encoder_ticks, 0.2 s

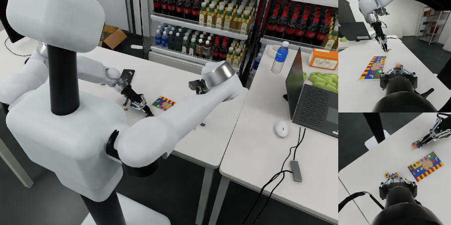R joints 33 70 -108 54 31 32 -62, 543 -154 13, -21 16 -96, 61 80 1, 23. L joints -16 -53 96 -63 -68 -26 53, 485 57 9, -12 -86 -50, -99 15 -1, 9. Camera -308 -466 978, 62 32 -71, 46 -89 0
2426,2848,815,2659,2404,2415,1344,23,1864,1441,3135,1326,1275,1746,2648,9

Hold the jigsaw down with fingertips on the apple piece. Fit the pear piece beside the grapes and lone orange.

2425,2848,815,2659,2404,2415,1344,23,1871,1442,3126,1328,1280,1752,2651,8
